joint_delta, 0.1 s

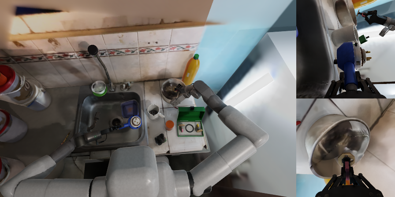R joints 119 57 -131 -89 -1 -12 37, 561 -280 304, 52 23 -82, 56 64 53, 7. L joints -93 85 128 -117 -130 23 -26, 337 120 274, 33 -90 -27, -15 -33 93, 24. Camera 42 -45 1238, 45 -2 -89, -8 -100 -2

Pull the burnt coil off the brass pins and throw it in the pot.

R492514494515500507494493 L500500500500500500500476
